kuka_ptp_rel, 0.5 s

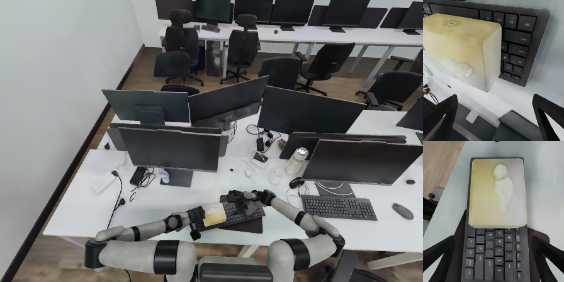R joints -42 59 -60 -116 13 11 -58, 358 -41 126, -19 61 -77, 95 30 1, 89. L joints -57 80 -95 -131 -64 2 -23, 309 140 109, 43 -34 -84, -24 85 -47, 85. Camera -50 76 1176, 64 1 -77, 5 -100 3

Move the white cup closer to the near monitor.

R: PTP_REL {A1 -0.99, A2 0.83, A3 0.23, A4 -1.07, A5 1.06, A6 0.53, A7 -0.44}
R: GRIP(89.7)
L: PTP_REL {A1 -0.60, A2 0.49, A3 -0.38, A4 -0.31, A5 0.19, A6 -0.27, A7 0.11}
L: GRIP(86.2)
